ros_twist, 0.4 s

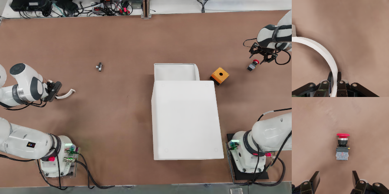R 485 -659 117, -3 -1 -100, -67 -74 3, 61. L 315 603 19, 0 0 -100, -93 37 0, 8. Camera -95 12 1038, 36 1 -93, -2 -100 -2

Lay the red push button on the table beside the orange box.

right_twist: {linear: {x: -0.002, y: -0.036, z: -0.003}, angular: {x: 0.00, y: 0.00, z: -0.04}}
right_gripper: {position: 0.062}
left_twist: {linear: {x: 0.001, y: -0.004, z: 0.000}, angular: {x: 0.00, y: 0.00, z: -0.02}}
left_gripper: {position: 0.000}
